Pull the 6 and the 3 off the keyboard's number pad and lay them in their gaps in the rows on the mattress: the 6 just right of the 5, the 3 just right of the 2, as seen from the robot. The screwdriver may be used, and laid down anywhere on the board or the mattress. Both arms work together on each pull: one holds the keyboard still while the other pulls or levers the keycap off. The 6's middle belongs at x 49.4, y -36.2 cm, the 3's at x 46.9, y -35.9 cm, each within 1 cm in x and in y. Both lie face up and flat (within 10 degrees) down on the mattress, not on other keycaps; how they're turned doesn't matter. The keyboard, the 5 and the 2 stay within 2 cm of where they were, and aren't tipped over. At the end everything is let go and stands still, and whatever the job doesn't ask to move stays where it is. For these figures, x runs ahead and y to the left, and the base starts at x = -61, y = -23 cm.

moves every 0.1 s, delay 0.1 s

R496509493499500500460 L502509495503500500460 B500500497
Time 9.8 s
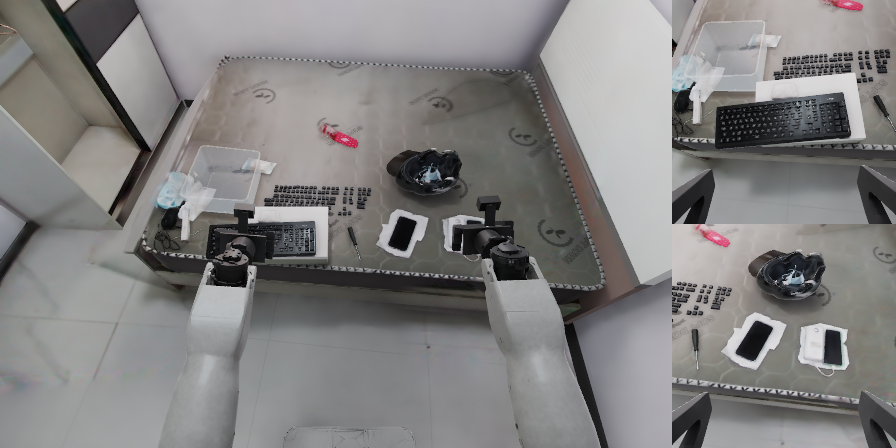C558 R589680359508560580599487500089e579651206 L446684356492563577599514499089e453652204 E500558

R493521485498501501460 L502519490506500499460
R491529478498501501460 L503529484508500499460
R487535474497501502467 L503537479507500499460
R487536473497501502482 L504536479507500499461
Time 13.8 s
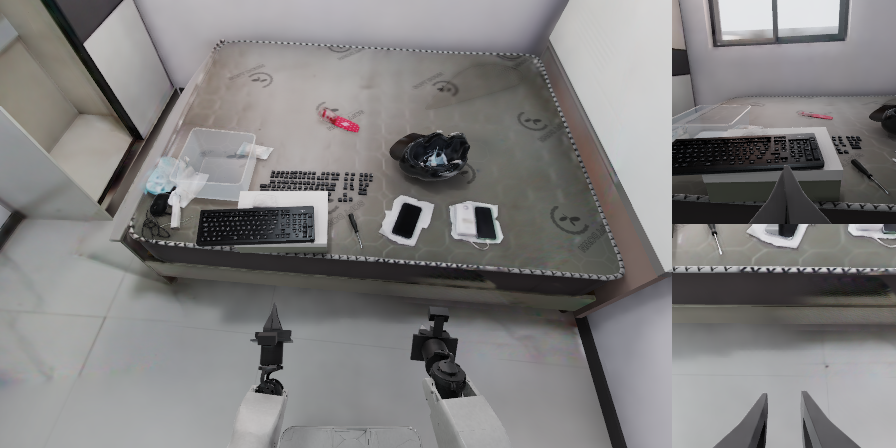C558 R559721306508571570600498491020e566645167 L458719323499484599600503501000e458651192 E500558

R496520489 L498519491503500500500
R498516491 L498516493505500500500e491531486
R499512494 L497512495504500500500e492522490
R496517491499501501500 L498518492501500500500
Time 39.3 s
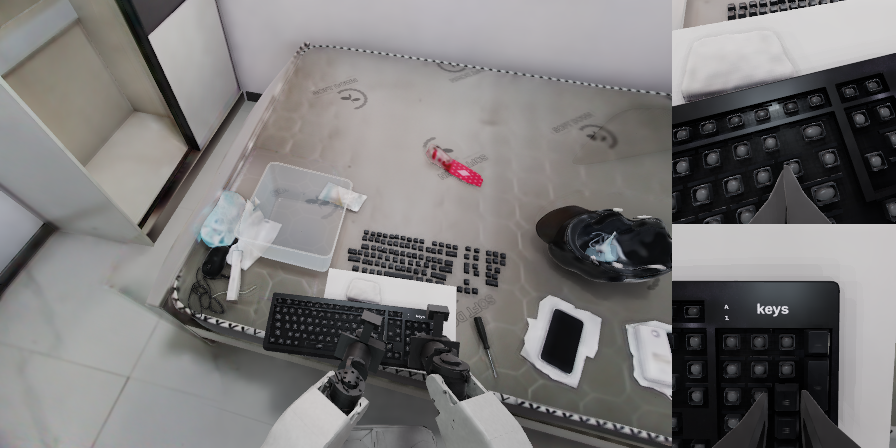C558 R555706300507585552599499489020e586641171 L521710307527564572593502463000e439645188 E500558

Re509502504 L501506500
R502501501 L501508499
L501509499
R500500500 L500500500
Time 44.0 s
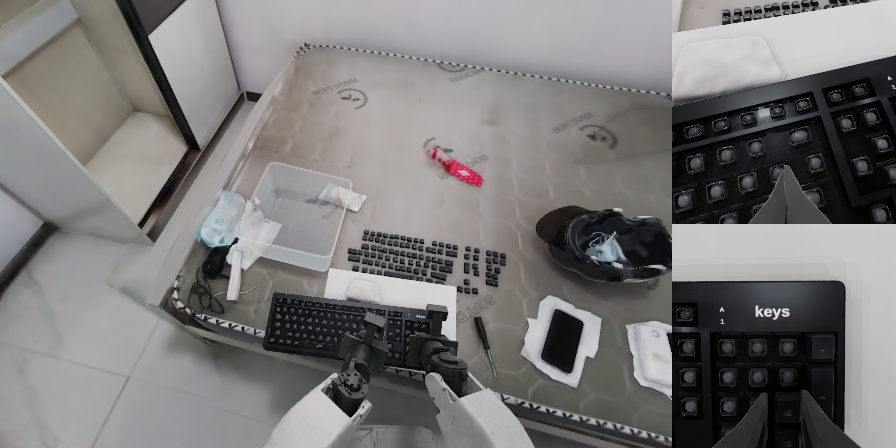C558 R555708301506585552599500489020e589642173 L523710307529562573593500463000e439646189 E500558

R501504500 L499502500
R501504499 L500502499
R501503499 L500502499
R500500500 L500502500
hold
L499502500
L500502500
R501500500500500500491 L500502500
R502500500500500500491 L500502500
R501501500500500501495 L500502499
L500502499
L500502500
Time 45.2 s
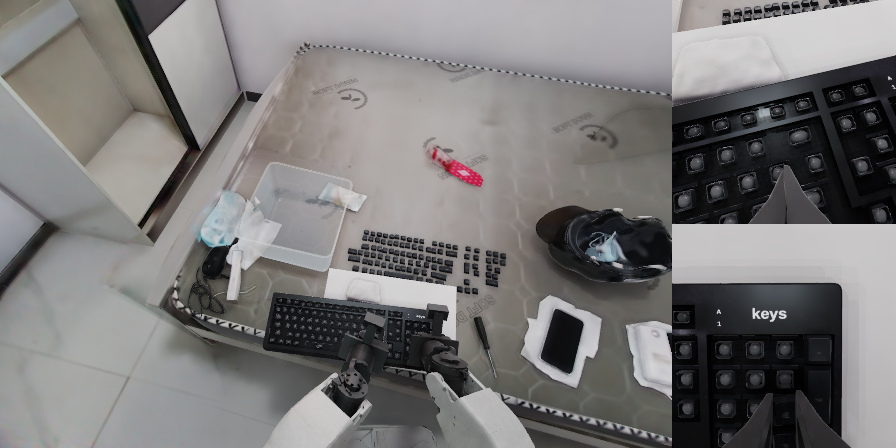C558 R556708301507585552599499488014e590642173 L523710307529562573593500463000e439646189 E500558

L500502500
L500502500
L499502500
L500502500
L500502499
L500502499
L500502500
L500502500
L500502500
L500502500
L500502499
R498501500500500500508 L500502499
R497501500500500500508 L500502500
R498500499500500499506 L500502500
R500498499 L500502500
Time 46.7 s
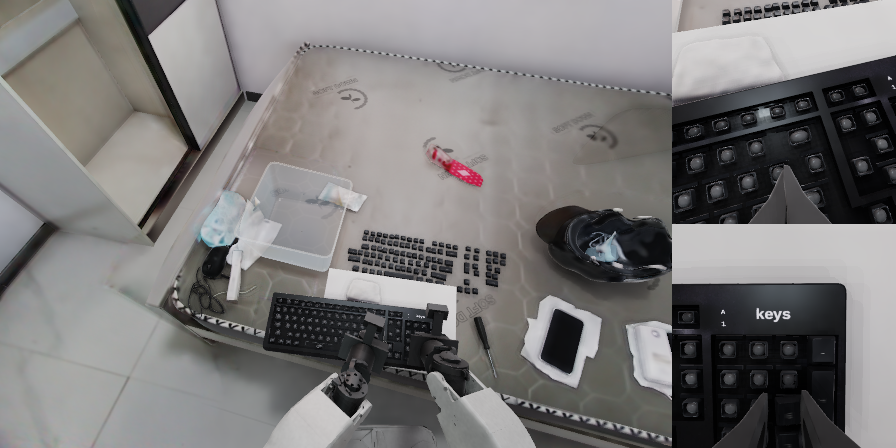C558 R555708301505585552599500489020e590642173 L523710307529562573593500463000e439646189 E500558

R501497499 L500502500
R501496499 L500502500
R500497499 L500502499
L500502499
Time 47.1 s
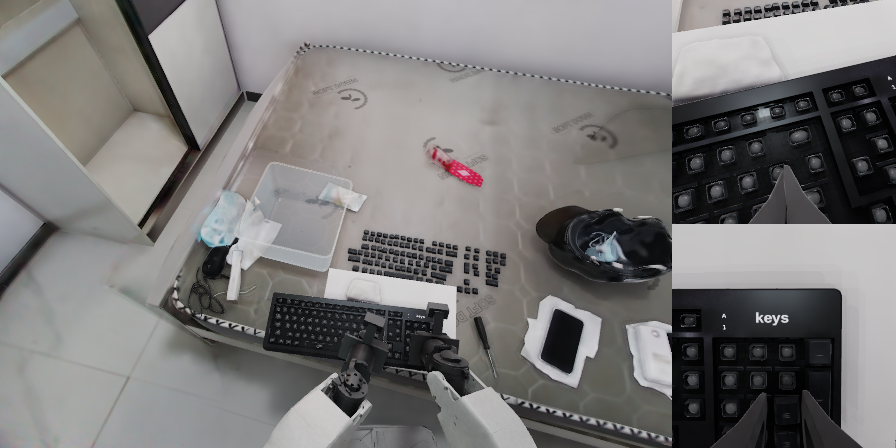C558 R555707302506585553599500489021e590642173 L523710307529562573593500463000e439646189 E500558

L500502500
R501502499
R501502499 L500502500
R500502499 L500502500
L500502499
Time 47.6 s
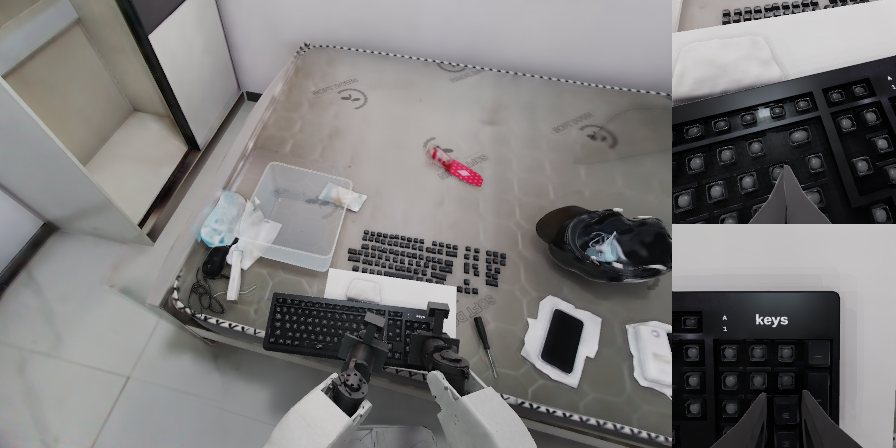C558 R555706302507585553599499489021e590642173 L523710307529562573593500463000e439646189 E500558

L500502499
L500502500
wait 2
L500502499
R500502499 L500502499
R499502498 L500502500
R499502498 L500502500
R500501498 L500502500
R500502499 L500502500
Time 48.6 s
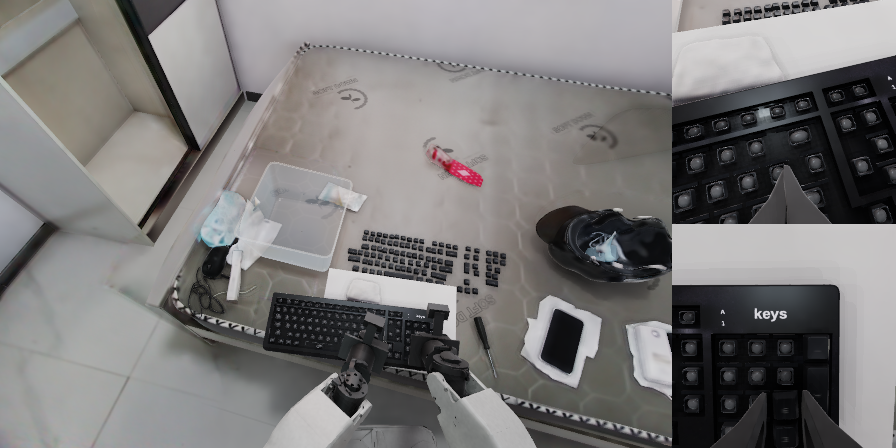C558 R555707301507585552599499489021e589641173 L523710307529562573593500463000e439646189 E500558

R500503500 L500502500
R500504501 L500502500
R500504502 L500502500
R500504502 L500502499
R500504502 L500502499
R500504502 L500502500
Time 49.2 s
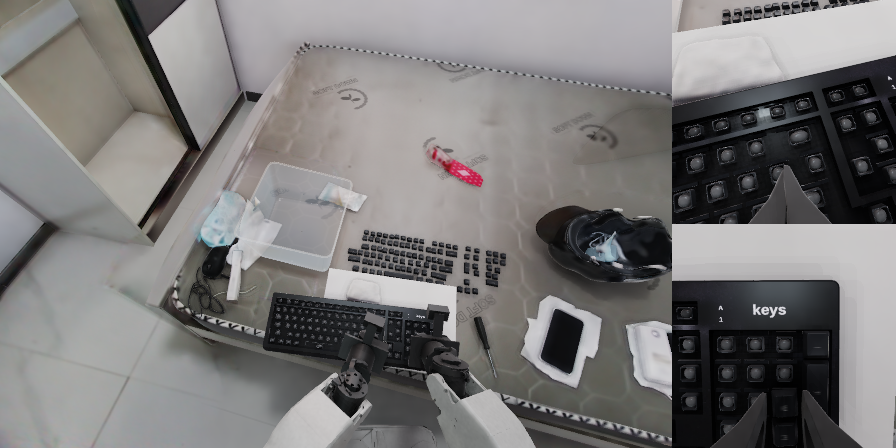C558 R556707300507585552599499488021e589641173 L523710307529562573593500463000e439646189 E500558

R500504502 L500502500
R500505502
R500505502 L500502500
R500505501e506502503 L500502500
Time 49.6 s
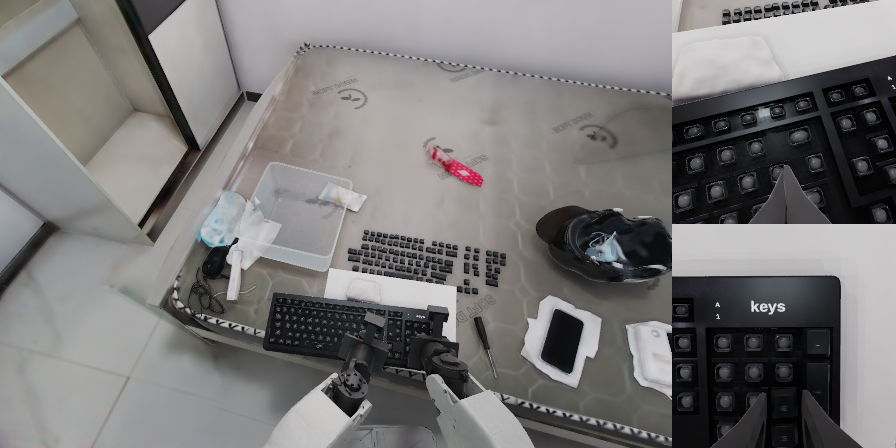C558 R556708300507585552599499488021e590641173 L523710307529562573593500463000e439646189 E500558

R500504501e506502503 L500502500
R500500500 L500502500
L500502499
L500502499
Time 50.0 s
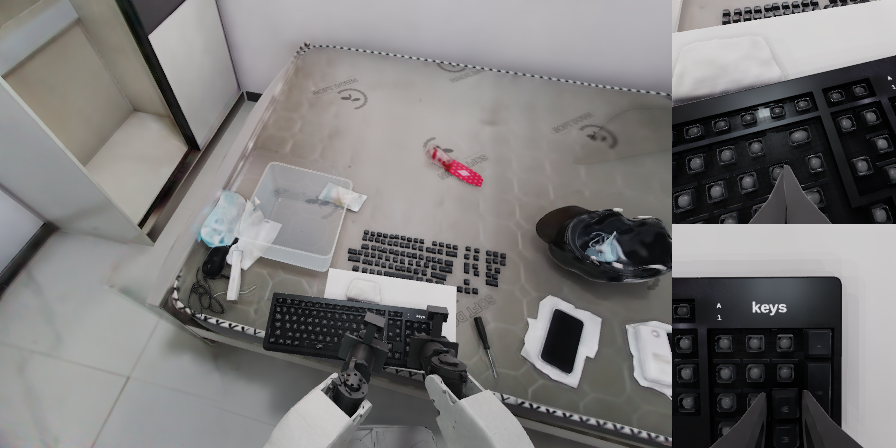C558 R555708300507585552599499488021e590641173 L523710307529562573593500463000e439646189 E500558

L500502500
R502502501500500500489
R504502500500500500489
R503501500500500500495
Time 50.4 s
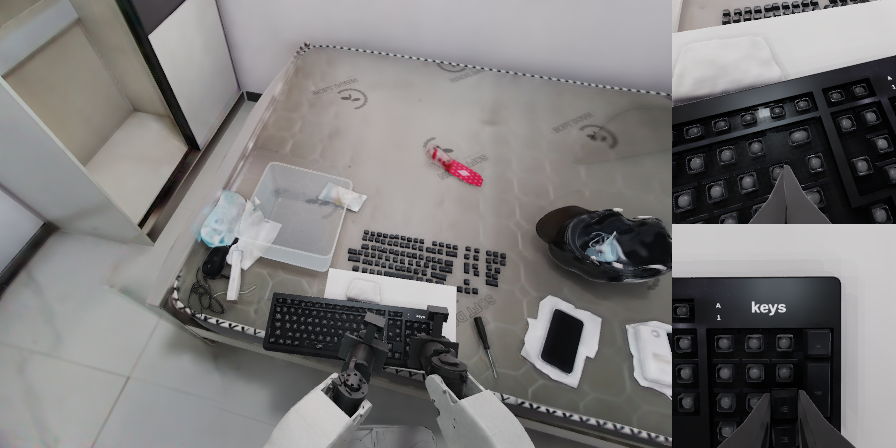C558 R555708300507585552599499488014e591641173 L523710307529562573593500463000e439646189 E500558

R502501500 L500502500
hold
R501502500 L500502500
R501502500 L499502500
L500502500
L500502499
L500502499
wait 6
R498501500500500500511
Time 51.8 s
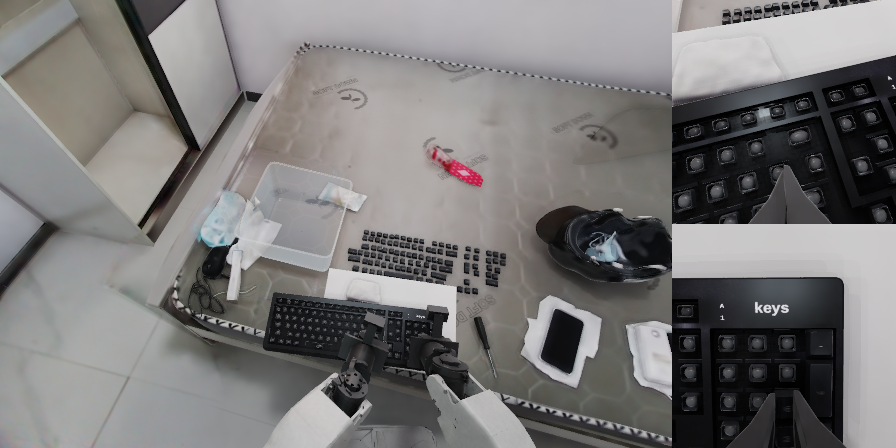C558 R555708300506585552599500489011e591641173 L523710307529562573593500463000e439646189 E500558

R496501501500500500511
R496500500500500500506
R497498500
R498497499
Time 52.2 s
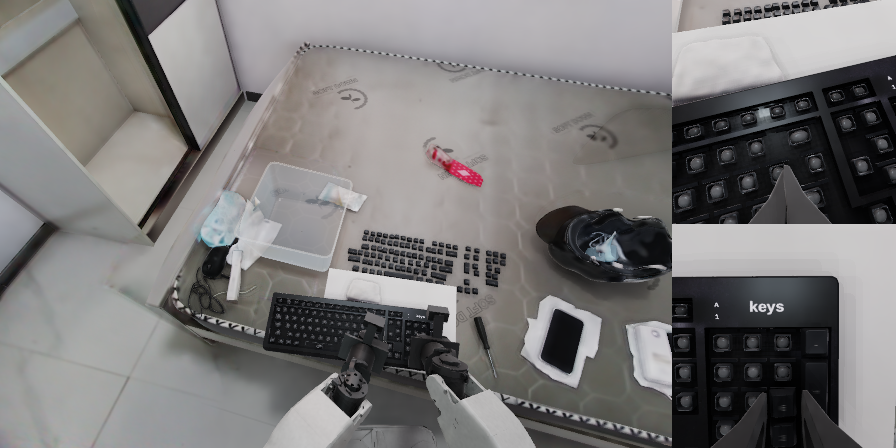C558 R556708300508585552599498488021e591641173 L523710307529562573593500463000e439646189 E500558

R498496499
R497497500
R497499501
R497502500
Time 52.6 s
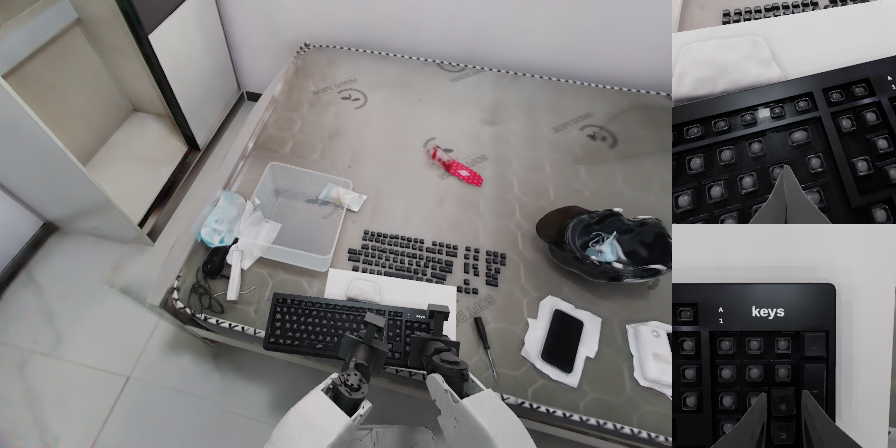C558 R556706300508585552599498488021e591641173 L523710307529562573593500463000e439646189 E500558

R497502500
R498502500
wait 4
R499502500
R499502500
R499502500
R500503500
R500504501
R500504501
R500504501
R500504501
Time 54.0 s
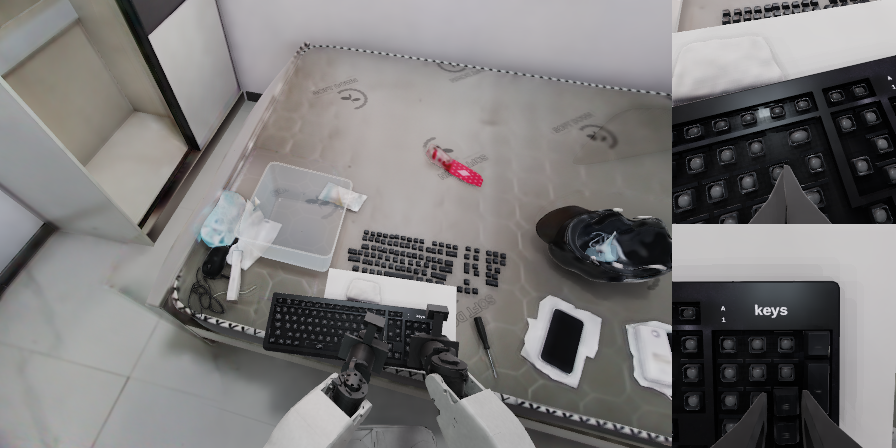C558 R555707300508585552599498488021e590641173 L523710307529562573593500463000e439646189 E500558

R500504501
R500504501
R500505501
R500505501
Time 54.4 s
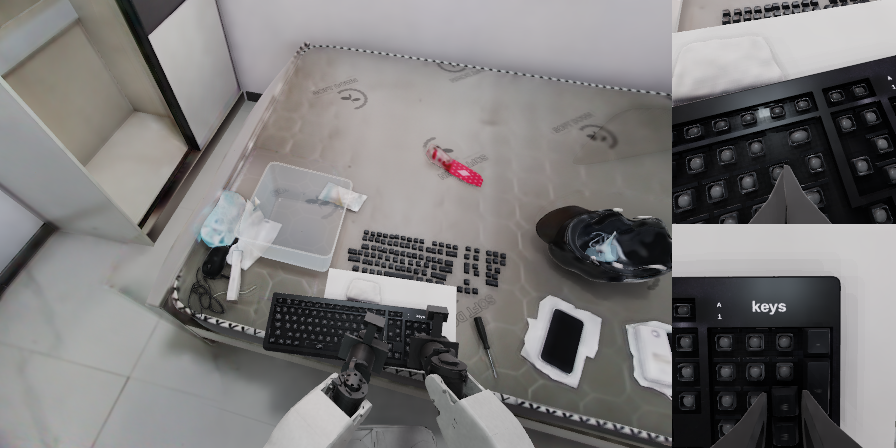C558 R555708300508585552599498488021e590641173 L523710307529562573593500463000e439646189 E500558

R500505501
R499505501
R500504501
R500500500
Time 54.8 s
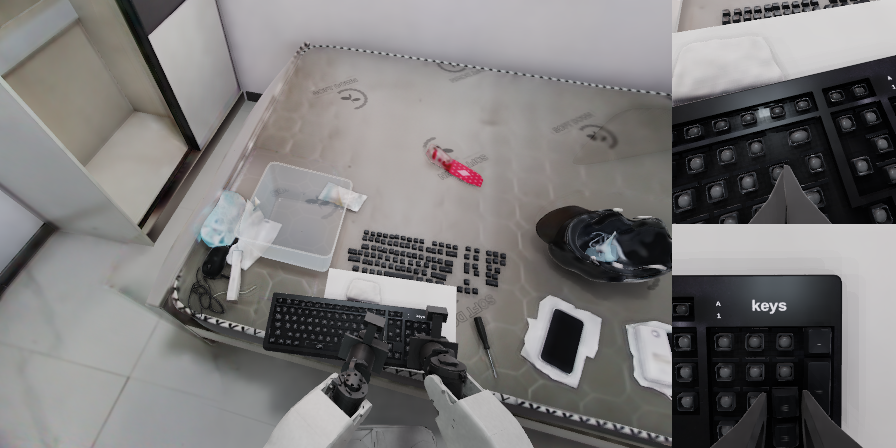C558 R555708300508585552599498488021e590641173 L523710307529562573593500463000e439646189 E500558

hold
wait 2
R502501500500500500490
R503502500500500500490
R502502500500500500494
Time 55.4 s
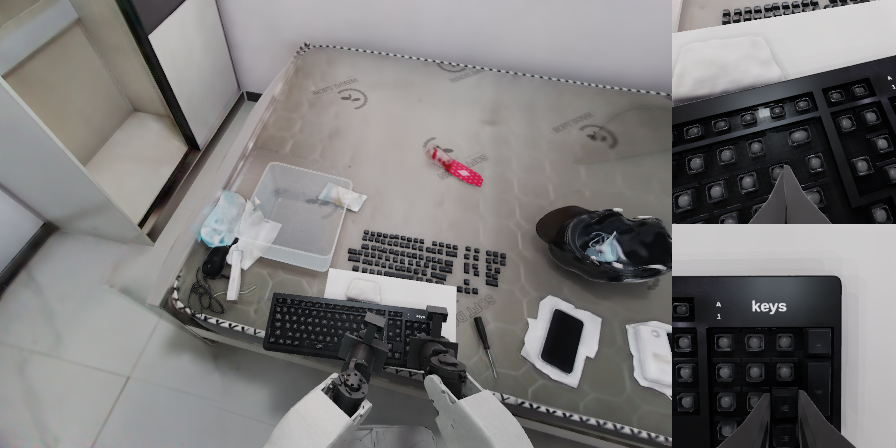C558 R555708300508585552599498488012e590641173 L523710307529562573593500463000e439646189 E500558

hold
hold
hold
hold
hold
hold
R501502499
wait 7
R498501501500500500511
R496501501500500500511
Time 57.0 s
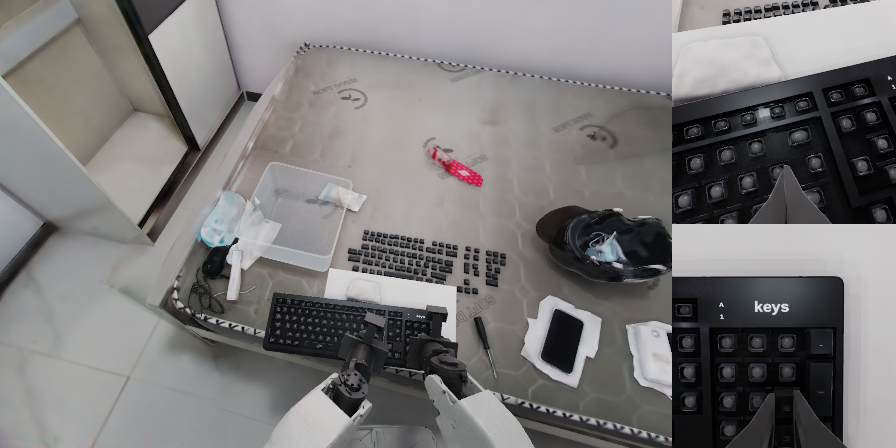C558 R555708300507585552599499489015e590641173 L523710307529562573593500463000e439646189 E500558

R497500500500500500506
R499498499
R500497499
R499496499
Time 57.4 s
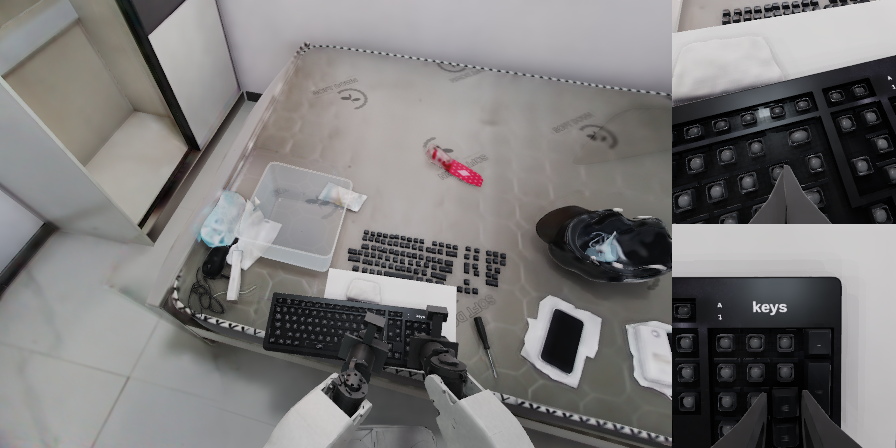C558 R555708300508585552599498488021e590641173 L523710307529562573593500463000e439646189 E500558

R498497500
hold
hold
hold
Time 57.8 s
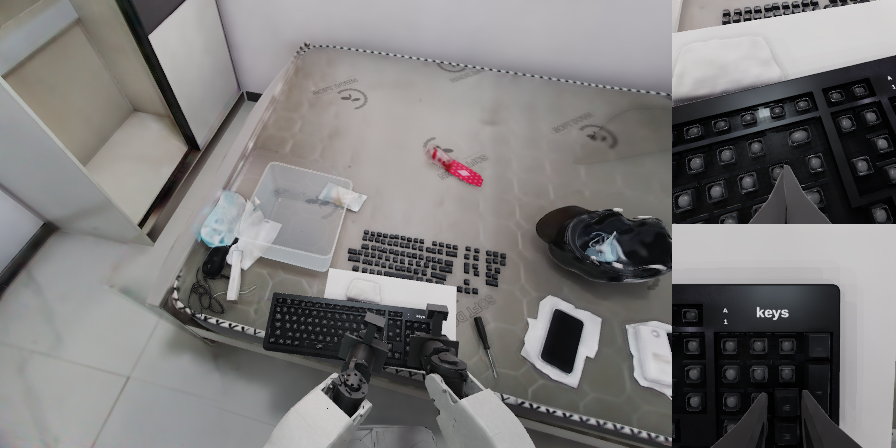C558 R555706300508585552599498489021e590641173 L523710307529562573593500463000e439646189 E500558

hold
hold
hold
hold
R500502499
hold
R501502500
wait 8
R499502500
R499503500
R500503500
R500503501
R500504501
R500504501
R501505500
R500505501
R500505501
